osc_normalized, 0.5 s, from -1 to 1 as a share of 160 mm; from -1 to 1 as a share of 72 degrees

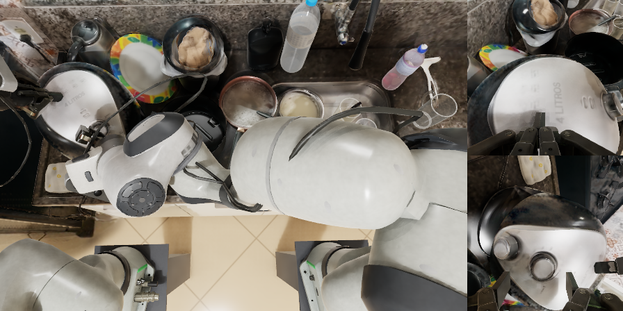R 327 288 302, 54 51 -67, 19 70 69, 69. L 426 408 322, 34 -47 -81, -81 -59 0, 1. Camera 71 -21 974, 29 -1 -96, -2 -100 0

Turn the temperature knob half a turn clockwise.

[0.024, 0.023, -0.028, -0.022, -0.018, 0.020, -0.55, 0.000, 0.000, 0.000, 0.000, 0.000, 0.000, 1.00]
